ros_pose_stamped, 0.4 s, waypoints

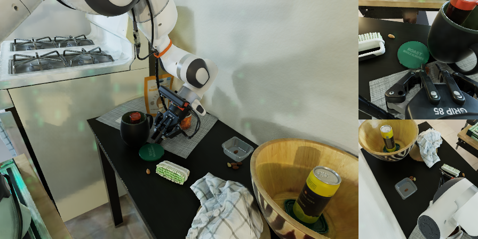R 489 52 17, -72 10 -69, 9 99 4, 29. Camera 95 -437 502, 61 58 -54, 71 -70 5
pose: {position: {x: 0.4885, y: 0.0520, z: 0.0170}, orientation: {x: -0.035, y: -0.918, z: -0.037, w: 0.394}}
gripper: {position: 0.0288}

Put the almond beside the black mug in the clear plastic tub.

pose: {position: {x: 0.4879, y: 0.0452, z: 0.0126}, orientation: {x: -0.024, y: -0.924, z: -0.026, w: 0.381}}
gripper: {position: 0.0285}
